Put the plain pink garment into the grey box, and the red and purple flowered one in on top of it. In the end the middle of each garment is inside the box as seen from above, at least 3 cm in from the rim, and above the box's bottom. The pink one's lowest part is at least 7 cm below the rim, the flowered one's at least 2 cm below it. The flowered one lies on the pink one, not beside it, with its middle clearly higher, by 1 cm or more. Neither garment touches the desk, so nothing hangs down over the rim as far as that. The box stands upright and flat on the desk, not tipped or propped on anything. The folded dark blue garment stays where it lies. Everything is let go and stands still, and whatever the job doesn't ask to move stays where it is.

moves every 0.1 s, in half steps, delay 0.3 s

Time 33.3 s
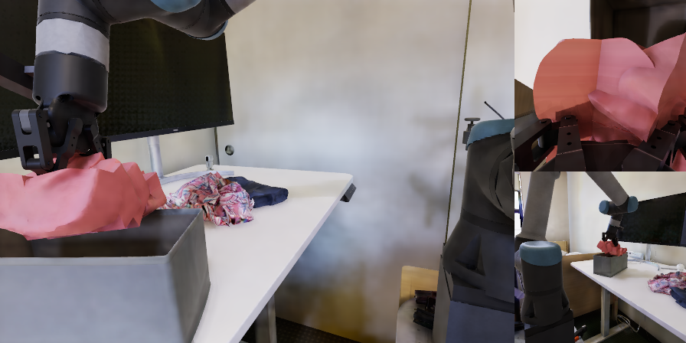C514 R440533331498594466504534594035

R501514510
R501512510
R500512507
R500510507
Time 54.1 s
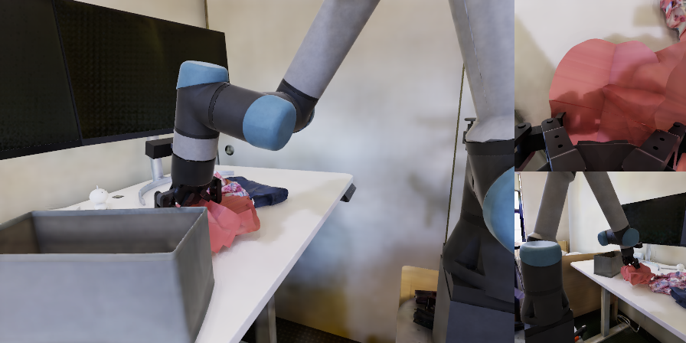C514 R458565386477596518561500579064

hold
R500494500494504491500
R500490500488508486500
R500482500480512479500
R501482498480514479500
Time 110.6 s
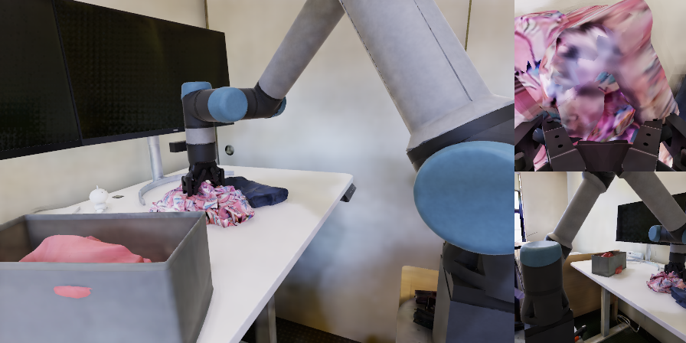C514 R458571443500600500565500576000

hold
hold
R500498500
hold
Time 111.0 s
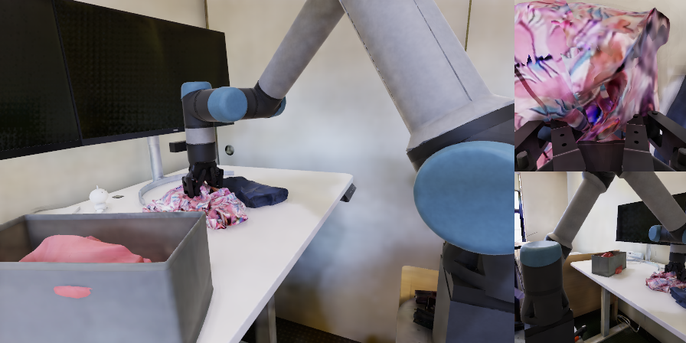C514 R458571443500600500565500576000

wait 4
R499490502
R500482500
R500474500
R500474500
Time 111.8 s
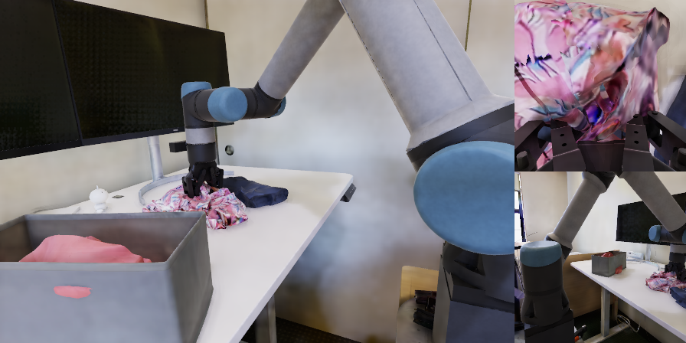C514 R458571443500600500565500576000

R499474502
R499474502
R499480502
R499488502
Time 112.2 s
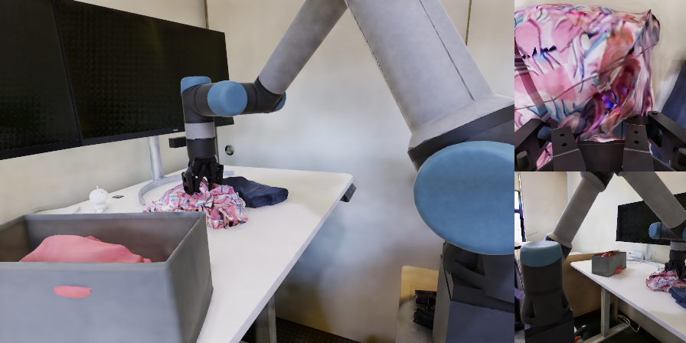C514 R458567443500600500565500576000

R498494503
R498494503
R499496502
hold
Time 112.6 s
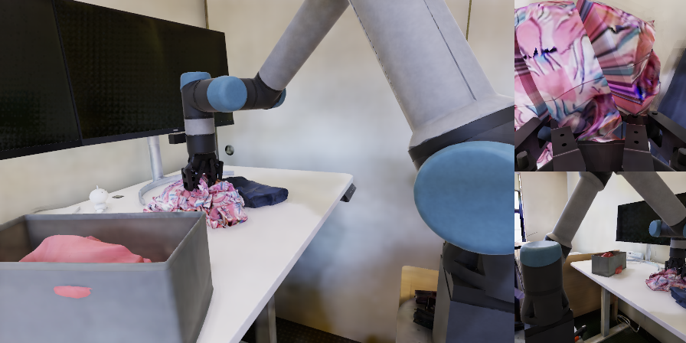C514 R458565443500600500565500576000

hold
hold
hold
R500488500
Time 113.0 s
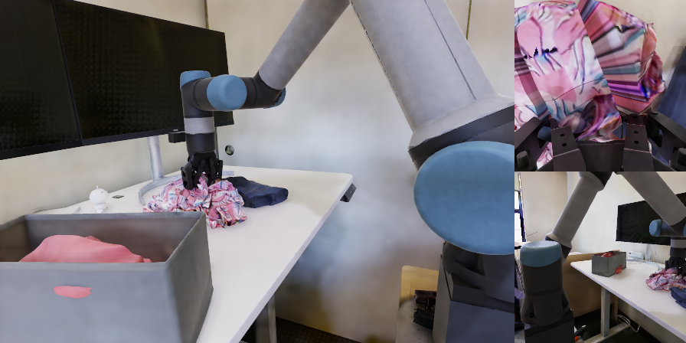C514 R458565443500600500565500576000

R500476500
R500468500
R500468500
R500466500
R499466502
R499478502
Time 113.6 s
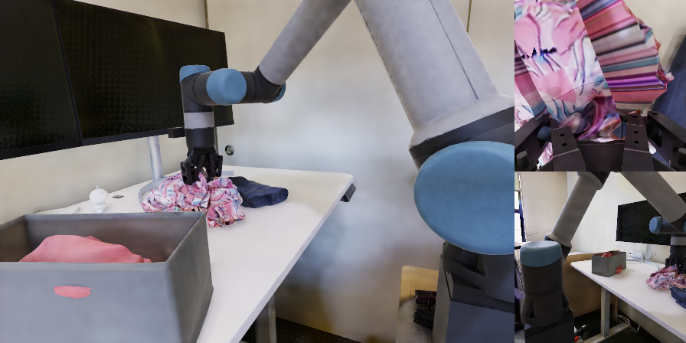C514 R458560443500600500565500576000

R499490502
hold
hold
hold
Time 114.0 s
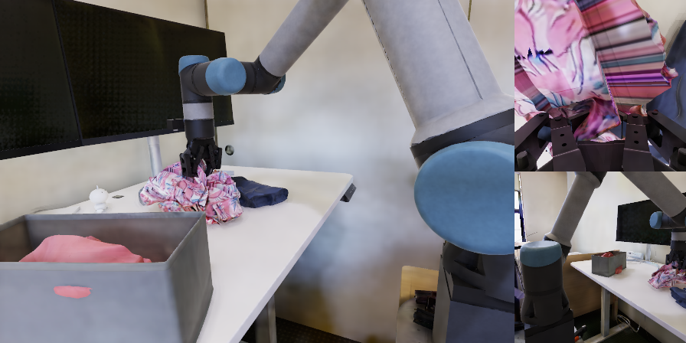C514 R458556443500600500565500576000

hold
hold
hold
hold
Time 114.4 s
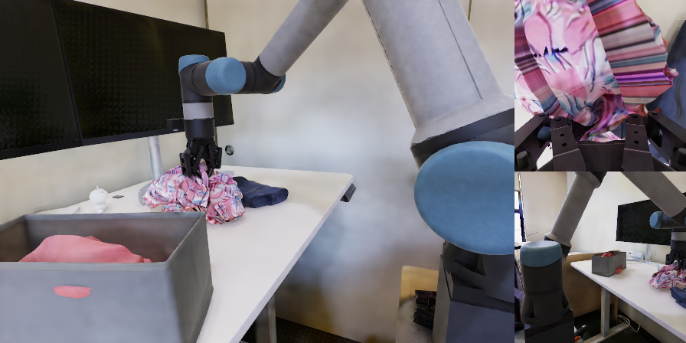C514 R458556443500600500565500576000

hold
R500488500
R500476500
R500474500
R500474500
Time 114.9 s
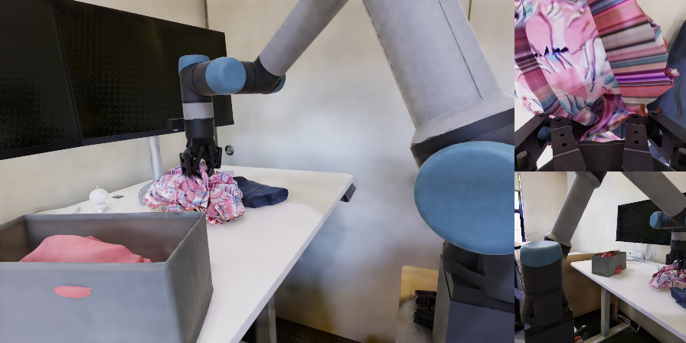C514 R458555443500600500565500576000

R500474500
R500474500
R500474500
R500472500
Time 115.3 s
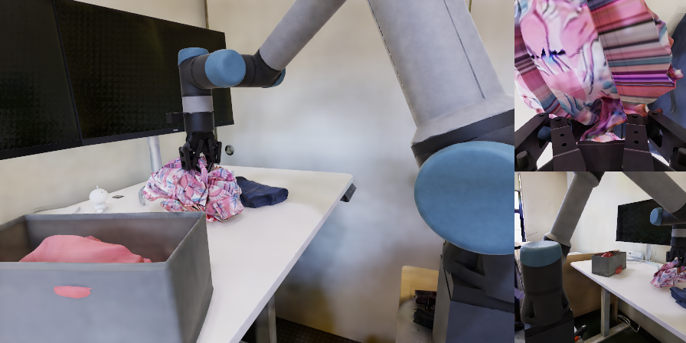C514 R458550443500600500565500576000

R500474500
R500486500
hold
hold
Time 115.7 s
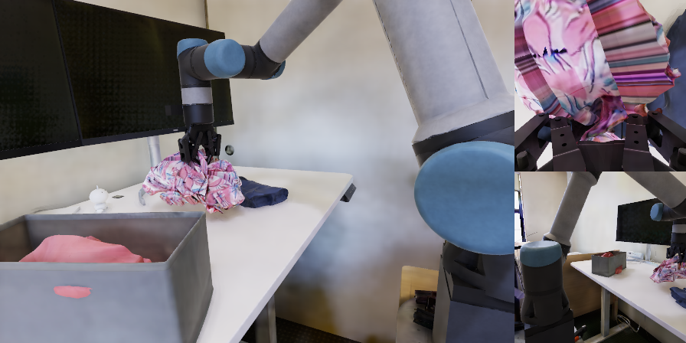C514 R458545443500600500565500576000

hold
hold
hold
hold
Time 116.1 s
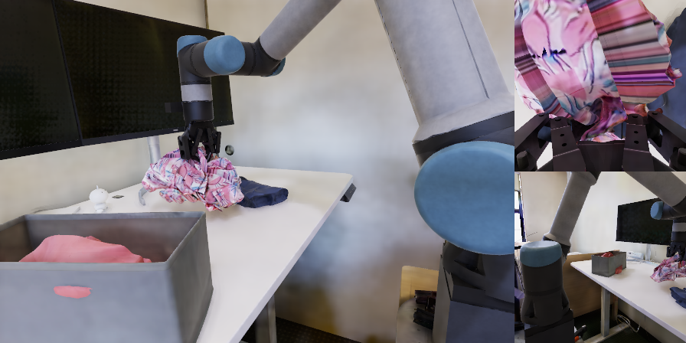C514 R458545443500600500565500576000

hold
hold
hold
hold
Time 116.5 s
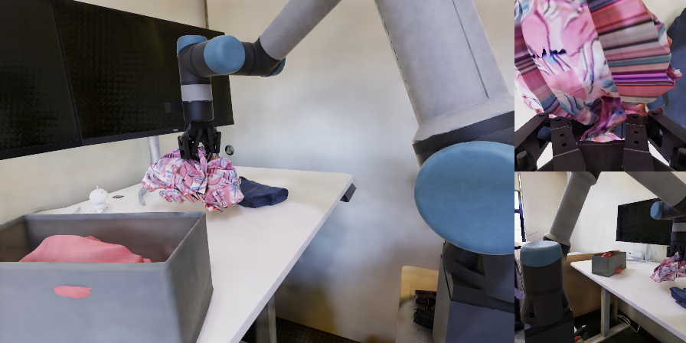C514 R458545443500600500565500576000

hold
hold
hold
hold
